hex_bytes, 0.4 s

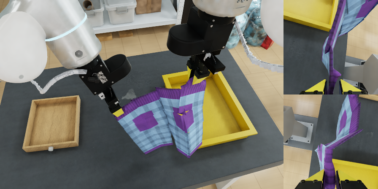R 131 407 346, -7 99 -13, -37 9 92, 11. L -67 522 327, 39 91 -15, 36 -31 -88, 12. Camera 862, 0 81 59, 100 0 0

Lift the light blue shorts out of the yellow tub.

7CD7DF8CA8C07D0B89FFF7FB8B47A285474555CFFF
